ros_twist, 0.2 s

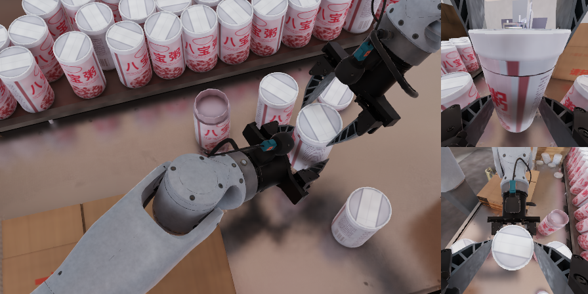R 389 -203 188, -14 59 -80, 97 23 0, 64. L 391 -207 95, 27 -87 -41, -96 -29 -1, 61. Camera 113 26 797, 41 -12 -90, -28 -96 0

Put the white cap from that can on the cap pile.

right_twist: {linear: {x: 0.003, y: -0.002, z: 0.005}, angular: {x: 0.00, y: 0.01, z: 0.41}}
right_gripper: {position: 0.023}
left_twist: {linear: {x: 0.000, y: 0.000, z: 0.000}, angular: {x: 0.00, y: 0.00, z: 0.00}}
left_gripper: {position: 0.020}
